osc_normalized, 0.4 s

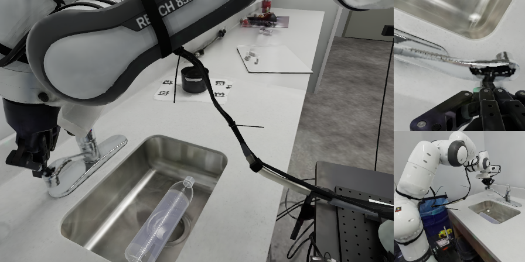R 734 267 135, 24 11 -96, -35 94 2, 0. Camera 347 478 460, 29 -77 -57, -93 -36 0

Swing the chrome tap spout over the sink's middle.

[-0.313, -0.324, 0.002, 0.001, -0.008, -0.076, 0.99]
